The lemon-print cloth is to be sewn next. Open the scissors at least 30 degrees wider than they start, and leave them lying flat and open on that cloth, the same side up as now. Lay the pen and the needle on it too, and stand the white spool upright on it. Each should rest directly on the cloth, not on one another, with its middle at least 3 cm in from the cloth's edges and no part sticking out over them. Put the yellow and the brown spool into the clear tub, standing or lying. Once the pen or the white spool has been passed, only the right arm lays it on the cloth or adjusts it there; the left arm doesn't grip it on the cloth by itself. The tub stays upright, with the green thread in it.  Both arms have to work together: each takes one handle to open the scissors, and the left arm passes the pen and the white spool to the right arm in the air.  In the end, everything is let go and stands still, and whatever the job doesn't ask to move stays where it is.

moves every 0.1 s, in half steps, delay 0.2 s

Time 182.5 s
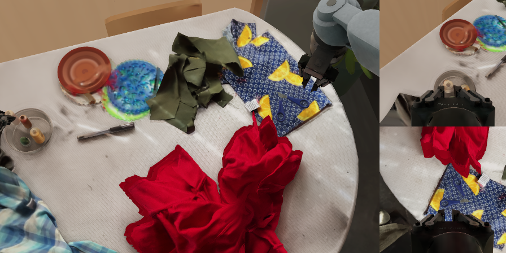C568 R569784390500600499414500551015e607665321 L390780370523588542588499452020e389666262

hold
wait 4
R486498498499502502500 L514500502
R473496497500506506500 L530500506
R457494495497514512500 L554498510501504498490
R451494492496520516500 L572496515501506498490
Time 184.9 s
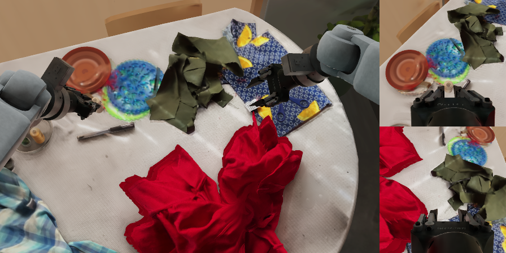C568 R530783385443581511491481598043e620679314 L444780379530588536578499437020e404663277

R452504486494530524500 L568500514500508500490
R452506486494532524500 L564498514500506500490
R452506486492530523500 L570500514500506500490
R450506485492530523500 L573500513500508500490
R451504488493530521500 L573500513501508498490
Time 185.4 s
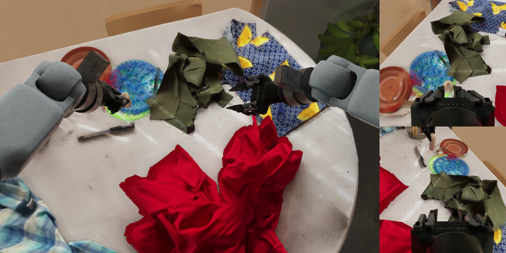C568 R519784384433570524520487597043e623685311 L460780381532588534574499433020e412662283

R451506483493526521500 L566498513501506498490
R448502489493526521500e498536499 L560500512500506500490
R450506490496520516500e491534505 L552500511500506500490
R452504491498512510500 L544500510501506498490e517516511
R461502494498506506500 L534500508501506498490e509516508
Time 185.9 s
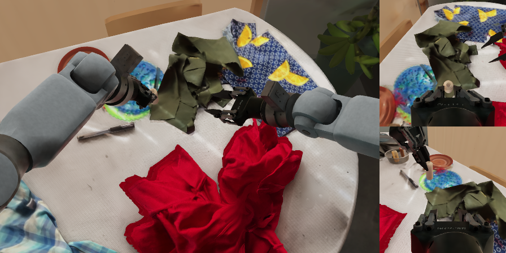C568 R507785382429558540548499588043e623691311 L477780384534588532569499428020e421664289

R468500498 L532500507501508498490
R475500502 L528498505500508500490
R480500502 L524498506500506500490
R484500506 L517500505500506500490
R486502507 L516502504501506498490
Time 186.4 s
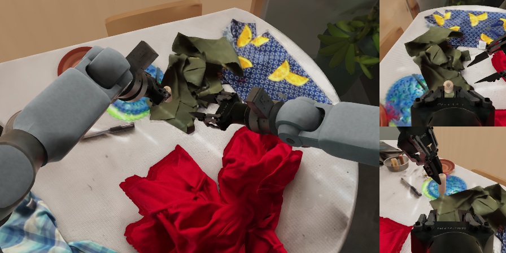C568 R499785381428556541550501587043e619694314 L484780385537588530564499424020e425666291

R488502508 L516502504501506498490
R488502508 L514502502
R490500509 L514500504
R490500509 L514500504500502500490e499514502
R497500507 L510502502e497514501
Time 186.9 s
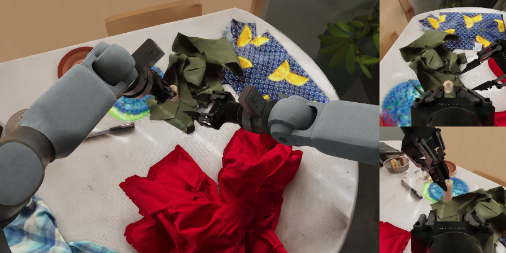C568 R496786381428556541550501587043e617695316 L487780386538588528561499421020e427667292

R500500506 L508500501
R502502505
R502502505
hold
hold
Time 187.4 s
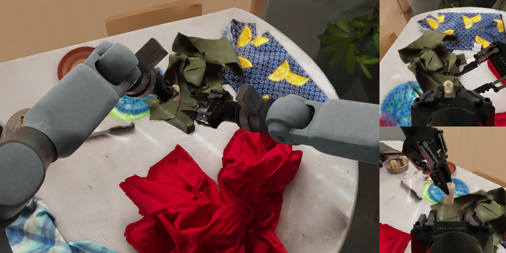C568 R495786382428556541550501587043e616695317 L488780386538588528561499420020e427669292

R494500508
R487500514
R483498515
R483498515
R486500513
R488500512
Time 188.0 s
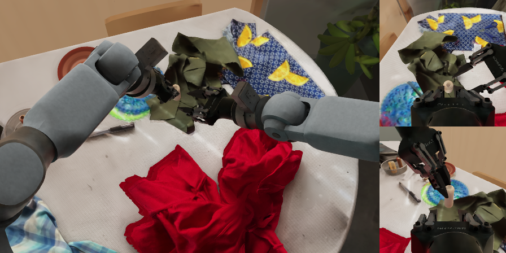C568 R492786384428556541550501586043e614696318 L489780386538588528561499421020e427669292

R490500509
R489500506
R489500506
R488500508
R491500507
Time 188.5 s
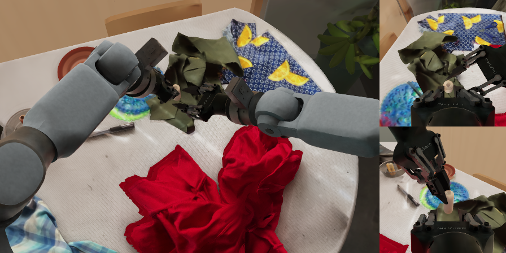C568 R489786387428556541550501587043e611696320 L489780386538588528561499421020e427669292

R492500508
R496500505500500500460
R499500502500500500460
R500500500500500500469
R500500500500500500481
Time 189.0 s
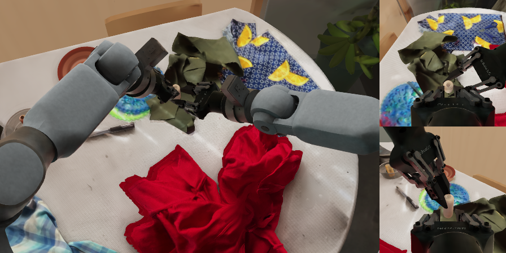C568 R487786388428556541550501586026e609697321 L489780386538588528561499421020e427669292

R500500500500500500481
R500500500500500500481
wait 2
L500500500502500501521
L500500500502500501521
L499498497500500500517
L499498497500500500506
R511498509 L494488493
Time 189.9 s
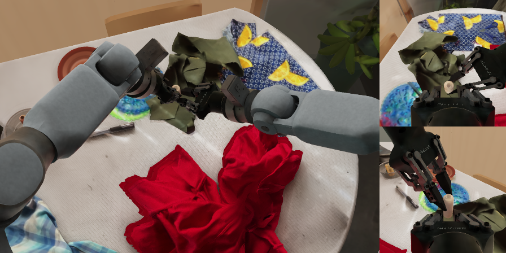C568 R487786388428556541550501586020e609697321 L489780386538588529561499421036e426668292

R525498519500502500490 L489474489
R547500537501506498490 L470464483
R557500544500508500490 L453464478
R563500546502510501490 L438490476498504506500
R565502547501512498490e526510479 L436514477496510509500
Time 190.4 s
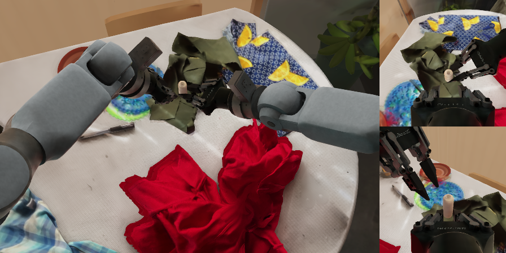C568 R494786393429556542552502585020e612696319 L483774383539588529561499421039e423664290

R563504542501512498490e524512480 L437524480494516515500
R562502544500514500490 L428524485491518520500
R563504542500514500490 L433522489490522524500e519508512
R563504542500514500490 L430522490491524527500e521514513
R563506542500512500490 L435524490490524524500
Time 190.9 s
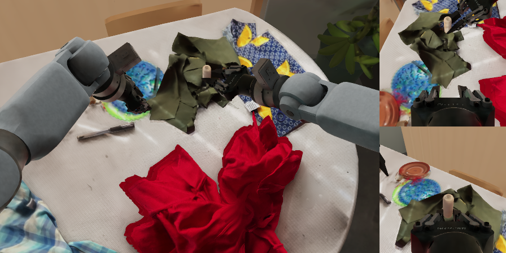C568 R509786404434556551561501579020e617697315 L467779376529595515547500412039e423662289

R562504544500512500490 L436524488490524524500
R564502544500512500490e513512484 L431528488492522523500
R565502542500512500490e513514484 L432528486493520521500e503526508
R565508542498510499490 L436534486494514515500e486534503
R563510542498506499490 L449538487497508507500
